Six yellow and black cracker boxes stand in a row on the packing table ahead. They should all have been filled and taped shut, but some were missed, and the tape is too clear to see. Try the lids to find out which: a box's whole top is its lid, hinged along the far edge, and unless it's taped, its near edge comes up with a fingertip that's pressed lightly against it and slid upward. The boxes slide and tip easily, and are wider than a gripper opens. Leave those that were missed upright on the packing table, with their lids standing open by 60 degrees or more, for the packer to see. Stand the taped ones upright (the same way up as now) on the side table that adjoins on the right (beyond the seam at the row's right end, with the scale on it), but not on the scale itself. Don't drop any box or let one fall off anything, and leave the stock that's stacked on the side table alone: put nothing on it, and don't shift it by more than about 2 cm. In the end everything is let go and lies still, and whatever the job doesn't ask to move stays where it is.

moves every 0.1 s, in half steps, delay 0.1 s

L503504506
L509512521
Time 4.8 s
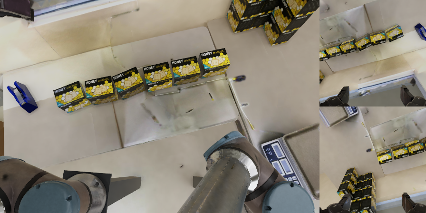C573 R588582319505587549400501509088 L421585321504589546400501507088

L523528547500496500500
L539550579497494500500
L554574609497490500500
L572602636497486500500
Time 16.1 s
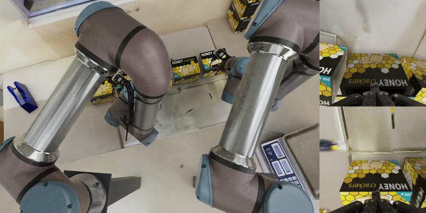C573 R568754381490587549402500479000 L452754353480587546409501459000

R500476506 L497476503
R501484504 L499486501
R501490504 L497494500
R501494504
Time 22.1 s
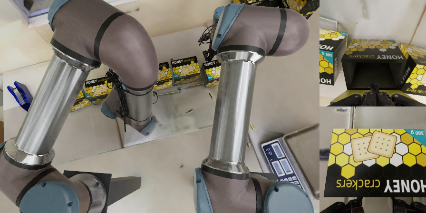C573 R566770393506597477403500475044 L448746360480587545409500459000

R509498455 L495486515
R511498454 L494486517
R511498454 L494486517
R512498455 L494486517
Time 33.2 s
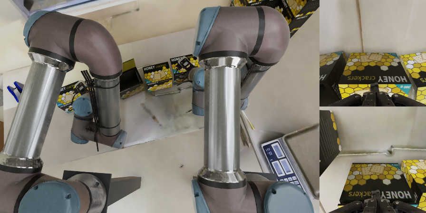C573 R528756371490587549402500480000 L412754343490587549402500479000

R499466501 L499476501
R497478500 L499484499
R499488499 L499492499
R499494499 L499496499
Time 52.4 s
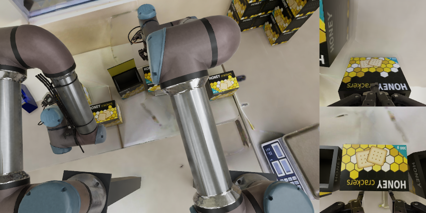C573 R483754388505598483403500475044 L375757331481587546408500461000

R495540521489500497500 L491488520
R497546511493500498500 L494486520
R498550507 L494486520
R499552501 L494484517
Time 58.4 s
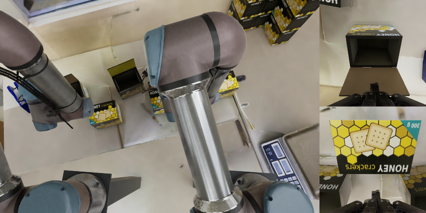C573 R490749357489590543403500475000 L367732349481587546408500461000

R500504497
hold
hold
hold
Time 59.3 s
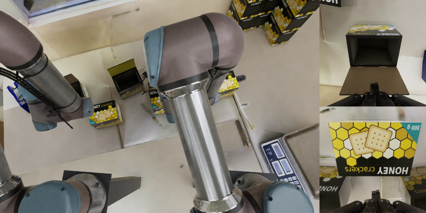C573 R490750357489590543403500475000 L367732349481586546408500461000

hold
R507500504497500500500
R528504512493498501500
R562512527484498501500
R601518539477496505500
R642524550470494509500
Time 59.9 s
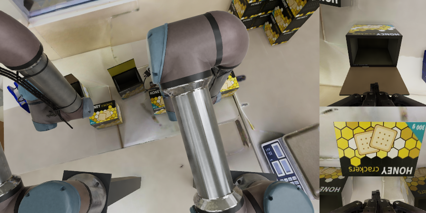C573 R493751358489591540403499475000 L367732349481587546408500461000

R680524552464492518500
R713518551461492526500
R738508546462494536500
R757492539468498547500
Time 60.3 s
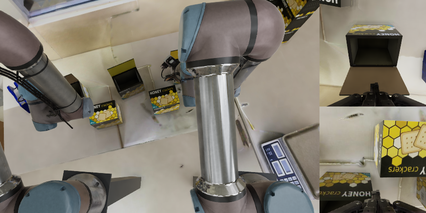C573 R513754364483595526404490473000 L367732349481587546408500461000

R700488527478500541500
R709472518486504546500
R716456511495508552500
R736440506503512558500
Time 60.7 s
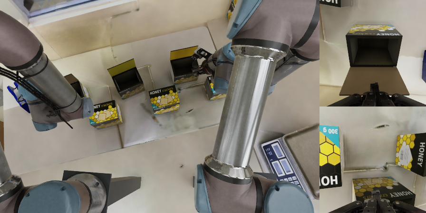C573 R541753368466593515408470475000 L367732349481587546408500461000

R750424501511518561500
R695436498513516548500
R691430494519520546500
R683430491522522540500
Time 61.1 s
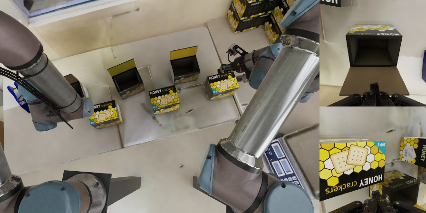C573 R568746368446582519416449479000 L367732349481587546408500461000

R678428489525524537500
R663432488525524532500
R626446490521520522500
R584464492514514514500
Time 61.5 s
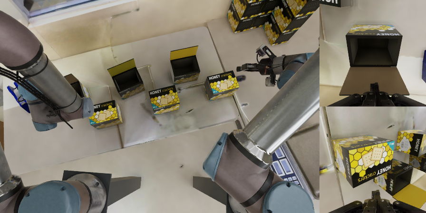C573 R586739367437571530423439481000 L367732349481587546408500461000

R550478494510508507500
R526488498504504504500
R513494499
R506496500
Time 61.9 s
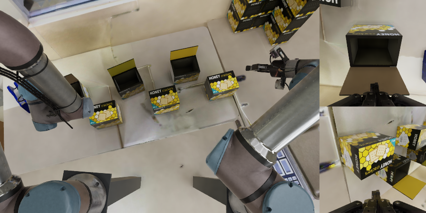C573 R596734366434565538426436482000 L367732349481587546408500461000

R503498500
hold
hold
hold
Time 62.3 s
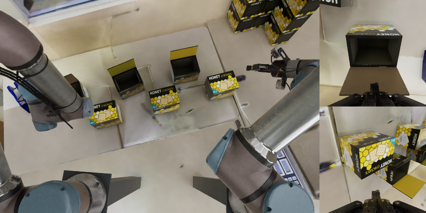C573 R597734366434565538426436482000 L367732349481587546408500461000

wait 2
L501504499497504500500
L504512493494510503500
L506520489490518504500
L507530482487528504500
L510540476484536504500
L513548468480544502500
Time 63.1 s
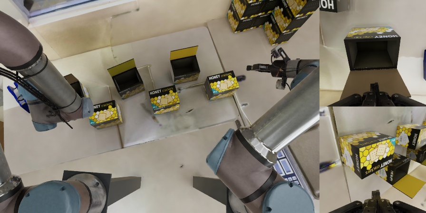C573 R597734366434565538426436482000 L368734348483588544405498468000

L516554462479552504500
L519560457477558502500
L522564451477564502500
L525568448477570500500
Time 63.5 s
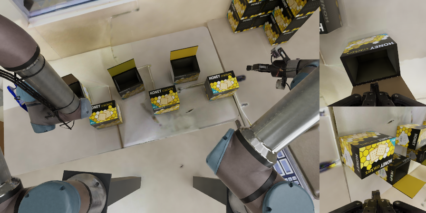C573 R597734366434565538426436482000 L370740344490591540401495488000

L529568444479574498500
L531568440480578497500
L534568437483580494500
L537566434485582493500
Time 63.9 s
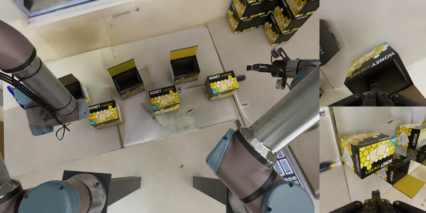C573 R597734366434565538426436482000 L373748337501595532402495519000

L540562434489584491500
L540558434493584487500
L541554436497582486500
L542550437500580483500
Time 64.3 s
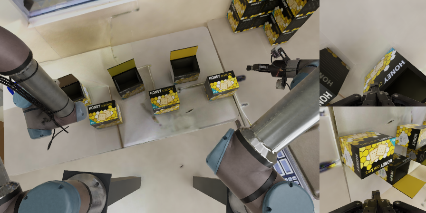C573 R597734366434565538426436482000 L378755329515596524414500551000

L541546439505576482500
L541542441507574482500
L541536444510570482500
L539532448512564480500
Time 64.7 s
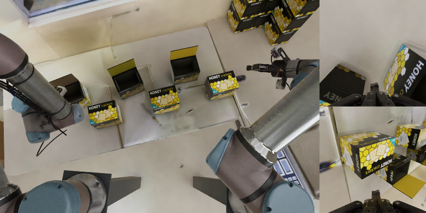C573 R597734366434565538426436482000 L383761322528594518435505576000

L538526453513560482500
L533522457514554483500
L530518462514548483500
L525516468514540486500
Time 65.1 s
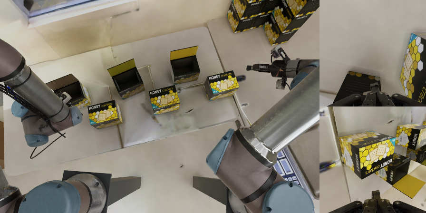C573 R597734366434565538426436482000 L387764317539591514455505589000

L522514474513534488500
L517510481510526490500
L513508485509518492500
L509506489506512494500
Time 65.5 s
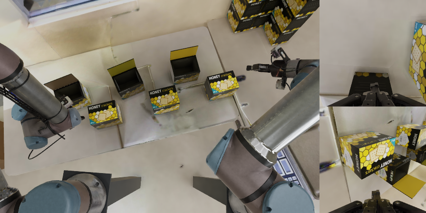C573 R597734366434565538426436482000 L390765313546588512472501596000

L506504494503506497500
L503504497
hold
hold
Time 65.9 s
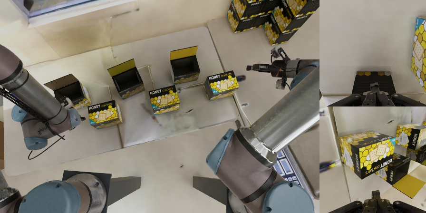C573 R597734366434565538426436482000 L391766312548587512475500597000

hold
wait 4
R500512500 L503510500500500500540
R500524500 L507522502500500500540
R500536500 L511532503500500500540
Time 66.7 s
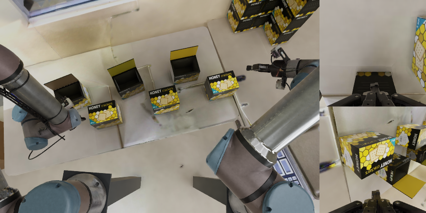C573 R597734366434565538426436482000 L391767312548587512475500597000

R500542500 L513538505500500500540
R500544500 L513540505500500500532
R500546500 L513542505500500500517
R499548501 L513544505
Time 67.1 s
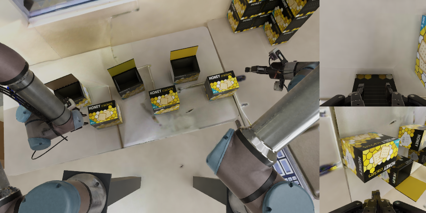C573 R597738366434565538426435482000 L392770312548587512476500597040

R499548501 L514544506
R499548501 L518542505
R499548501 L523540506
R499548501 L530532508
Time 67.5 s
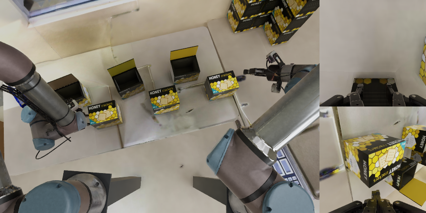C573 R596745366434565538426436482000 L394776313548587512476500597043

R499548501 L535524511
R499548501 L539516512
R497550500 L542508512
R497550500 L545504512
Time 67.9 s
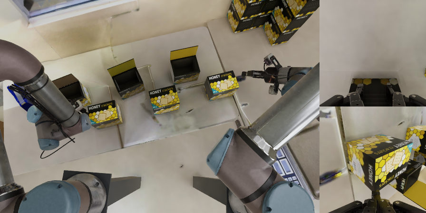C573 R596750366434565538426436482000 L398779314548587512476500597043

R497550500 L545502512
R497550500 L546500511
R499550501 L548500509
R499550501 L548500509
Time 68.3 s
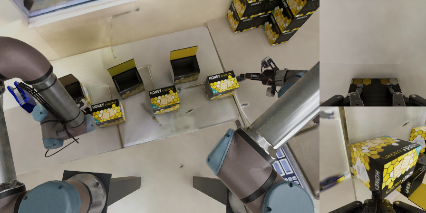C573 R596756366434565538426436482000 L403780315548587512476500597043

R499548501 L548498509
R499548501 L546498511
R497548500 L546498511
R497544500 L546498511
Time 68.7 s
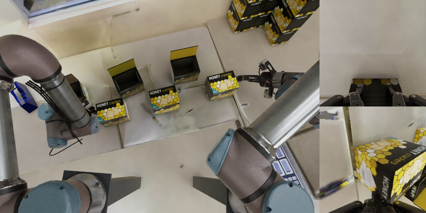C573 R596762366434565538426436482000 L409780317548587512476500597043

R499538501 L546500511
R499534501 L546500511
R499530501 L546500511
R500528500 L548500509
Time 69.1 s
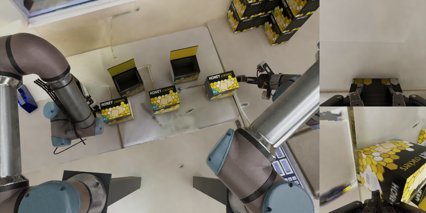C573 R595767366434565538426436482000 L415780318548587512476500597043

R500526500 L548500509
R500526500 L548500509
R500526500 L545498509
R500524500 L545498509
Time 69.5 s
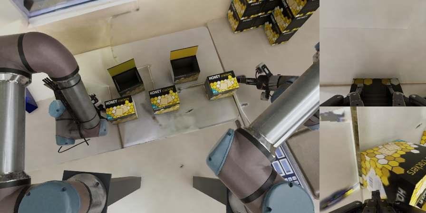C573 R595770366434565538426436482000 L420780320548587512476500597043

R500520500 L545498509
R499518501 L545500509
R499516501 L546500511
R500514503 L546500511
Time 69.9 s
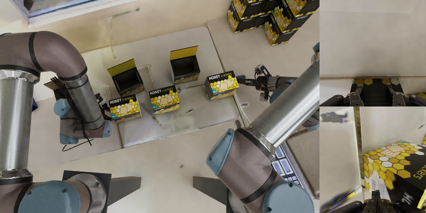C573 R595772366434565538426436482000 L426780321548587512476500597043

R499514501 L546500511
R500514500 L548498512
R500514500 L545498512
R500514500 L545498512
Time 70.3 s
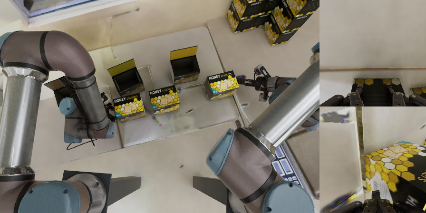C573 R595774366434565538426436482000 L431780322548587512476500597043

R501512501 L545500512
R500512500 L546500514
R499512501 L546500514
R499512501 L546500514
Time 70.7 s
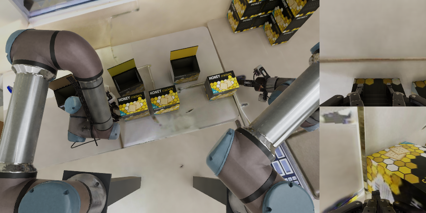C573 R595775366434565538426436482000 L437780324548587512476500597043

R497512500 L546500514
R494512500 L546500514
R494512500 L546498514
R492510500 L545498512
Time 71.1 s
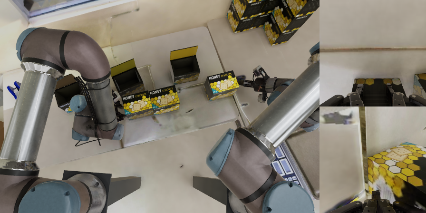C573 R595777366434565538426436482000 L443780325548587512476500597043

R492508500 L546498514
R490504498 L546500514
R490502498 L548500512
R489502497 L548500512
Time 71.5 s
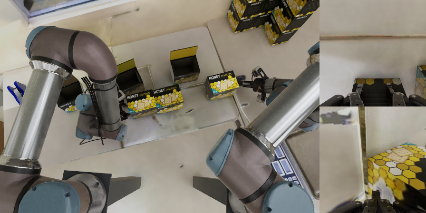C573 R594778365434565538426436482000 L448780327548587512476500597043

R486502497 L548500512
R487502495 L546498514
R489502497 L546498514
R492502497 L546498514
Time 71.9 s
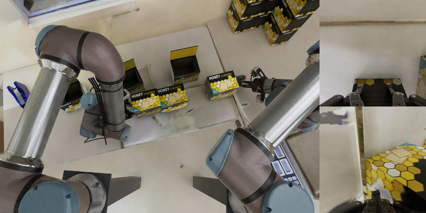C573 R592778365434565538426436482000 L454780328548587512476501597043

R493502498 L546498514
R496500498 L546498514
L546498514
L546498514
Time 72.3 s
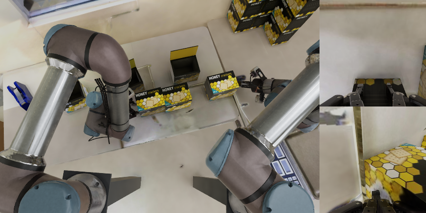C573 R592778365434565538426436482000 L459780329548587512476501597043

L548498515
L549498514
L548498515
L548498515
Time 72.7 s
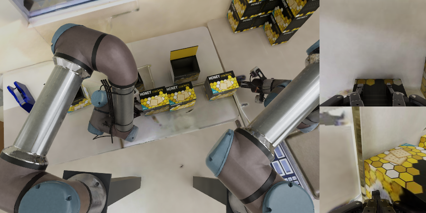C573 R591778365434565538426436482000 L465780330548587512476501597043

L548496515
L549496517
L548496515
L549496517
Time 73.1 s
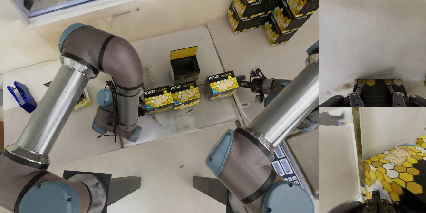C573 R591778365434565538426436482000 L470780332548587512476501597043

L546496517
L545496515
L542496515
L538496514
